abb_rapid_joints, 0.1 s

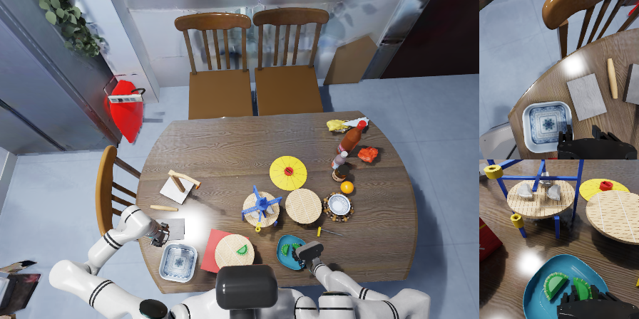R joints -5 68 -157 -118 -17 36 71, 212 -250 30, 50 19 -85, 34 -94 0, 30. L joints -34 -62 112 107 100 94 62, 270 295 170, 0 0 -100, 94 -33 0, 42. Camera 71 -10 1302, 42 -1 -91, -5 -100 -2
T_ROB_R: MoveAbsJ [-5.4,68.2,-156.7,-118.3,-16.7,36.1,70.6], vmax, fine, tool0;
T_ROB_R: g_MoveTo 29.5;
T_ROB_L: MoveAbsJ [-33.7,-61.9,112.1,106.6,99.7,93.9,62.3], vmax, fine, tool0;
T_ROB_L: g_MoveTo 41.5;

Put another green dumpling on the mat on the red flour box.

T_ROB_R: MoveAbsJ [-5.0,64.6,-156.4,-123.6,-15.0,38.3,70.5], vmax, fine, tool0;
T_ROB_R: g_MoveTo 18.3;
T_ROB_L: g_MoveTo 42.0;
